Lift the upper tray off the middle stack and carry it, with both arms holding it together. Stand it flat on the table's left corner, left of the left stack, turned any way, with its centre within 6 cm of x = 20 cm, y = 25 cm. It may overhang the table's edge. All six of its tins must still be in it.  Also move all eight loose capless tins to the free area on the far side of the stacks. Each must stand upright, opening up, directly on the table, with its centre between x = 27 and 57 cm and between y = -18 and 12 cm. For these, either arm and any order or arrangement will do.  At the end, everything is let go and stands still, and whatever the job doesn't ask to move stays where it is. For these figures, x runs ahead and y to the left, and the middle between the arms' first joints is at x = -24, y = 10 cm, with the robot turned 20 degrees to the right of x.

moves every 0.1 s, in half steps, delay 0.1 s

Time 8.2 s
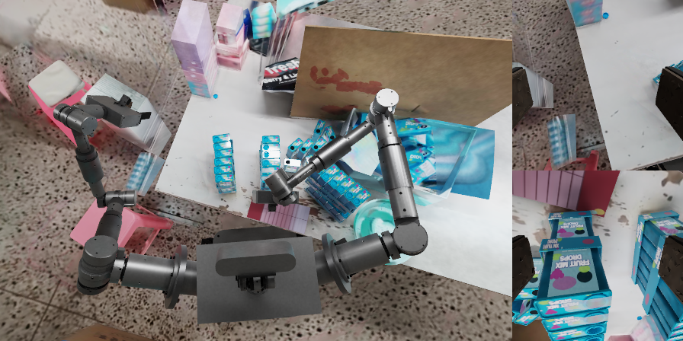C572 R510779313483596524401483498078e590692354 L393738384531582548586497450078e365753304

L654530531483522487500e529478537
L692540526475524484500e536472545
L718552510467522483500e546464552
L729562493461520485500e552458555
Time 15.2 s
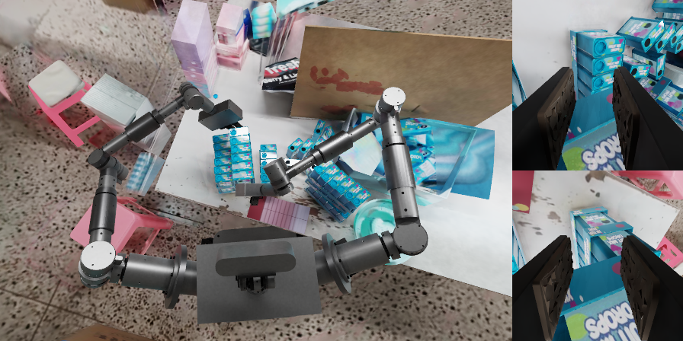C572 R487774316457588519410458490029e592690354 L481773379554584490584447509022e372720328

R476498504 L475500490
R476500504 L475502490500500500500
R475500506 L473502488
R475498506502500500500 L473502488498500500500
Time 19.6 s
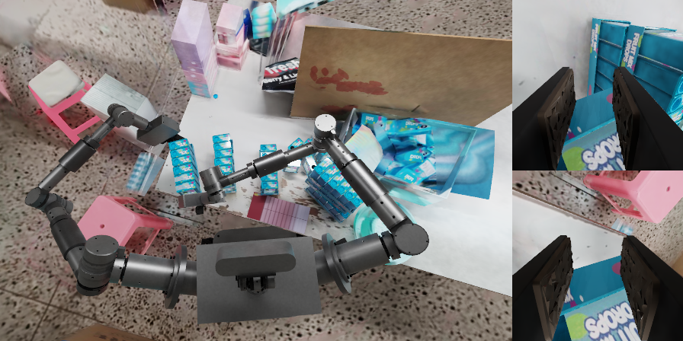C572 R435784308455588513412458478029e550703338 L421783369554584497582447520022e330721296

R485524507 L489526491
R489516507502500502500 L493520493
R491516507 L493518491500500500500
R489522507 L489522491
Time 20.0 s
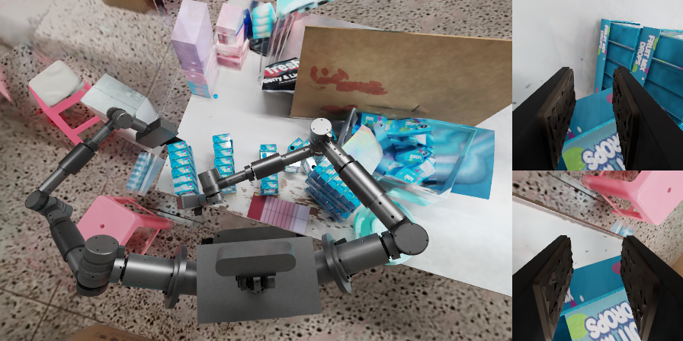C572 R432788308454588513412457478029e548706337 L418788369555584498582447520022e329723294

R487524507502498500500 L487526491
R487524507 L487526491
R489518507 L493520493498500500500
R491518507 L497520494
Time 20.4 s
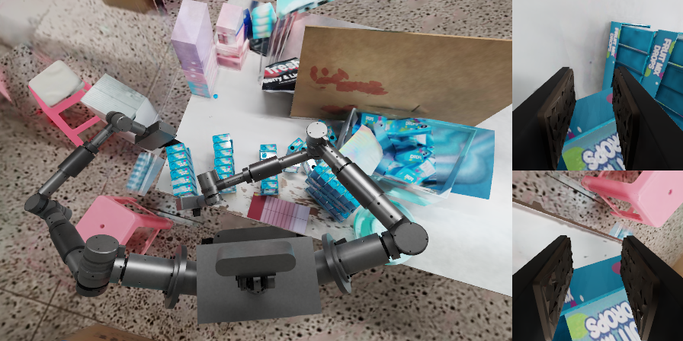C572 R430793307454588512413457478029e546708335 L415793369555584498582447521022e329724291

R493524507 L495526492
R494526505 L495528492
R494528505 L495528492
R495518508 L497520492
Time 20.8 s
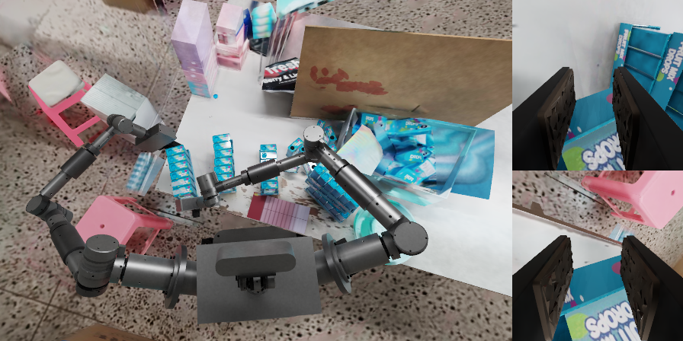C572 R428798307454588512413457478029e545711333 L414798368555584499582447521022e329726291

R495518508 L497520494
R493524507 L497526494
R493526507 L497530492
R493526507 L495528492
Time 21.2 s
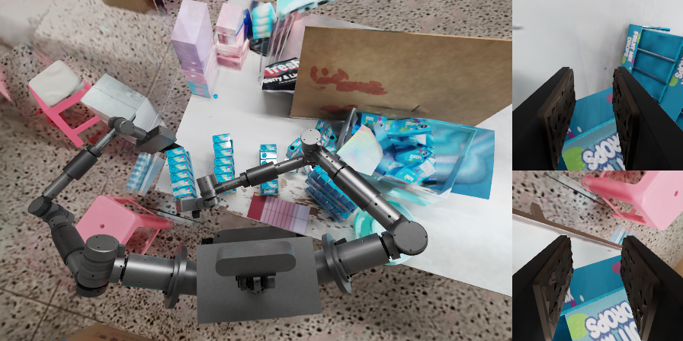C572 R427803307454588512413457478029e544714332 L413803368555584499582447521022e329727290

R495520508 L497520494
R497518508 L501520494
R497524508 L501526494
R498528506 L501530492
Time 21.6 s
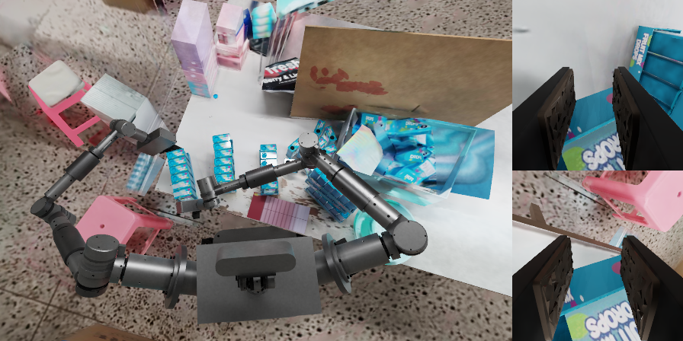C572 R426808307454588512413457478029e543716330 L412807368555584499582447521022e330729289

R499528508 L501528492
R499528508 L501528494
R497528508 L501528494498500500500
R498528506 L501530492
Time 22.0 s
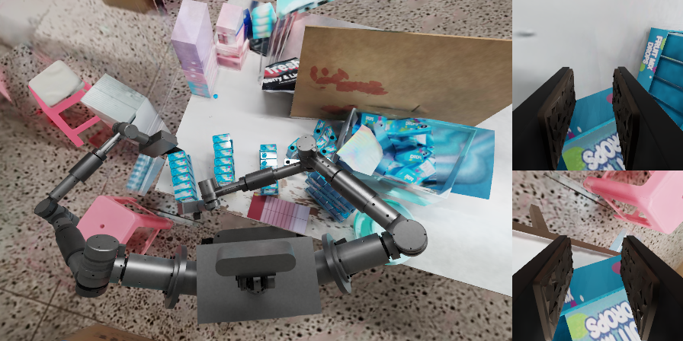C572 R426814307454588512413457478029e543719328 L411813368555584499582447521022e331732289

R499516506 L502518494
R499516508502498500500 L502518494
R499524508 L501524494
R499528506 L501530492
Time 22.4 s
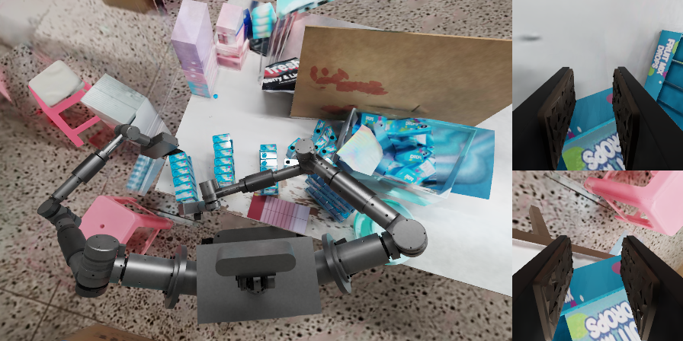C572 R426818307453588512413457477029e542722327 L411818368555584499582447521022e333733289

R498528506 L501530492
R497528508 L501528494
R499528508 L501528494
R499526506 L503530492
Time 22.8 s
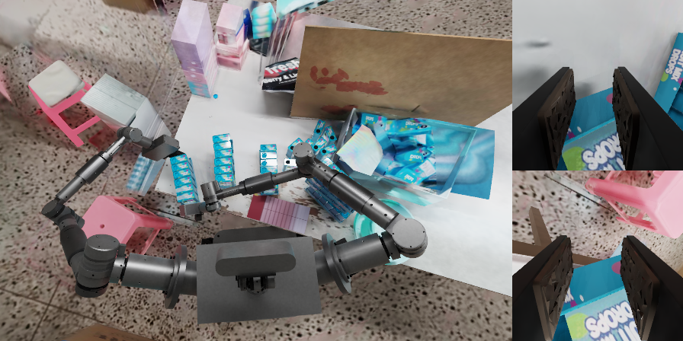C572 R425824307453588512413457477029e542725324 L411824368555584499582447521022e334736289

R499516506 L503518492
R499514508 L502514494
R499518508 L502520494
R499516506 L503518492
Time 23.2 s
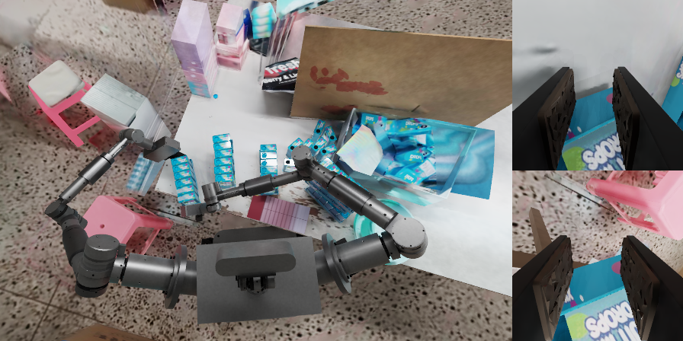C572 R425828307453588512413457477029e541727323 L411828368555584499582447522022e336738289

R499514506 L503514492
R499510508 L502512494
R499508508 L502510494
R502504498 L500506502
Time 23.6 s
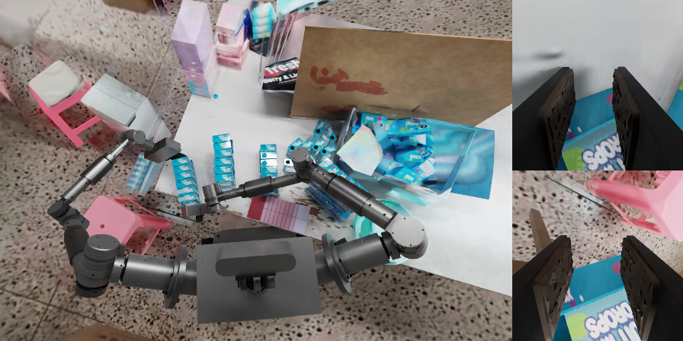C572 R425831307453588512413457477029e541728322 L411831368555584499582447521022e337739290

R505502490 L497504510
R505498488 L497500514
R505496484 L496496518
R506482480 L494482520
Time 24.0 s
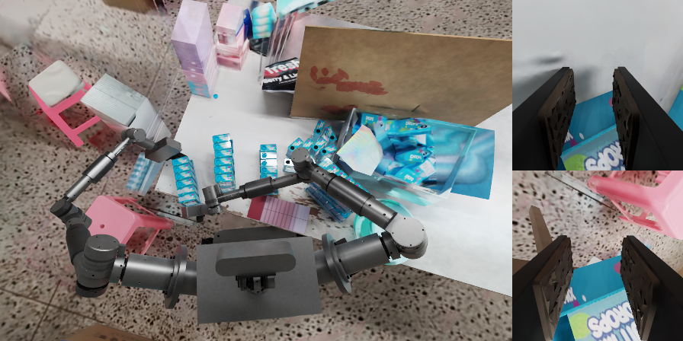C572 R426831306453587514413457477029e541728322 L411832369555583496582447522022e338739291

R506468478e505494508 L494468522
R503448488500500500540e507484517 L497448516502500500530
R501434494500500500540 L499432510502500500530
R501414494500500500531 L497414508500500500512
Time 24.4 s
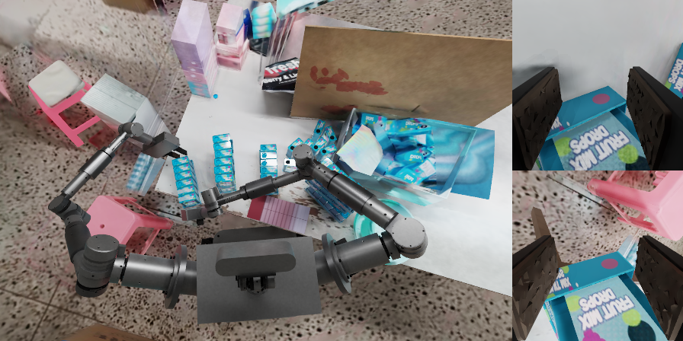C572 R427825303454588514413458476048e542726324 L410826372555583496582447521040e338737293

R502400494500500500510 L495402508
R503396492 L497396510
R500394496 L495394512
R501392492 L495392514
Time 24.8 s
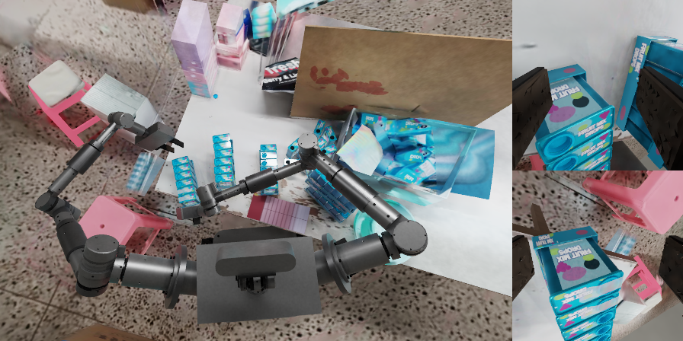C572 R428802301454588514413458476078e543715330 L410803373555583496582447522052e332728294

R503392488 L495390516
R503392488 L497390516
R503392490 L497390516
R501402492 L497402512
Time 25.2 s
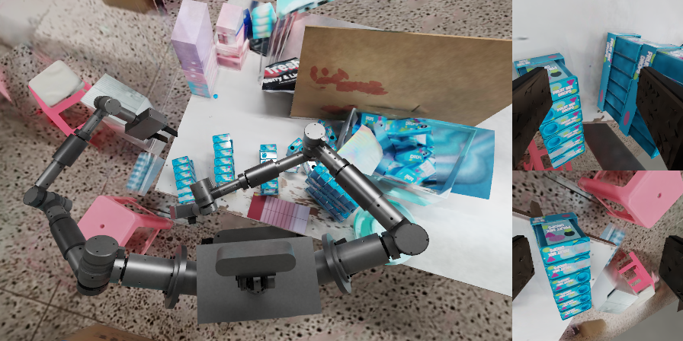C572 R429779299454588514413458476078e542705333 L409780376555583496582447522052e330719297

R501412492 L497412510
R500452496 L499452508
R500490500 L500488504
hold
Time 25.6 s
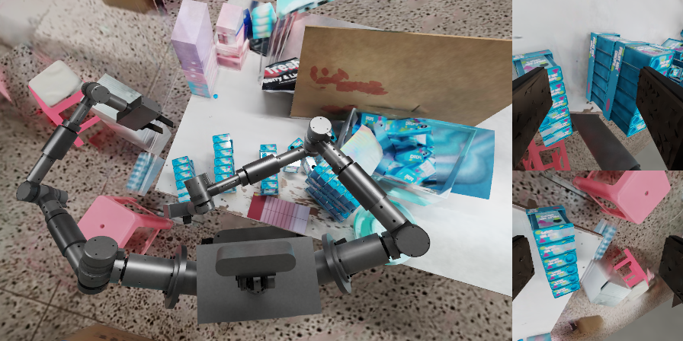C572 R428764297453587514413457476078e542697334 L409764378555583497582446521052e329713299

hold
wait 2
R505502510500504500500e504498504
R519504538498510498500e519492516
R540510576494520496500e538482529
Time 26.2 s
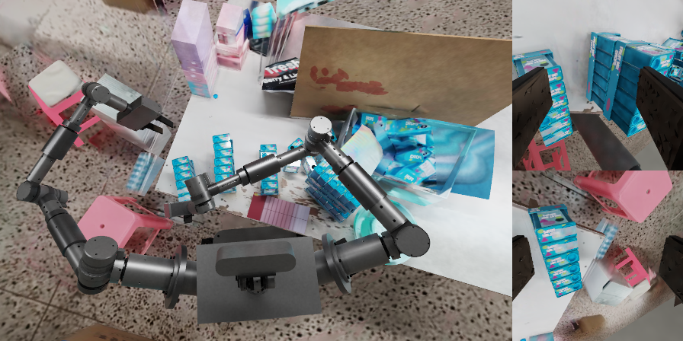C572 R429764299454587515412457478078e544696335 L409765378555583497582447521052e329713299

R563516610493530493500e559474541
R587518640493538491500e578466549
R613518658491548491500e596460552
R640518670489556491500e616452552
